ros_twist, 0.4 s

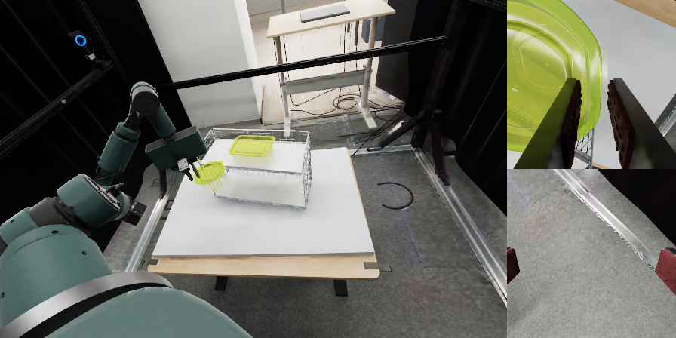R 597 -410 -19, 58 -1 -81, -5 -100 -2, 86. L 426 614 277, 1 -10 -100, -86 50 -6, 15. Base. Head 44 49. Camera 243 35 768, 42 60 -68, 67 -71 -21

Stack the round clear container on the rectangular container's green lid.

right_twist: {linear: {x: 0.000, y: 0.000, z: 0.000}, angular: {x: 0.00, y: 0.00, z: 0.00}}
right_gripper: {position: 0.086}
left_twist: {linear: {x: -0.056, y: -0.008, z: 0.181}, angular: {x: 0.26, y: 0.02, z: -0.05}}
left_gripper: {position: 0.000}
cmd_vel: {linear: {x: 0.000, y: 0.000}, angular: {z: 0.000}}
head: {pan: 0.00, tilt: 0.00}
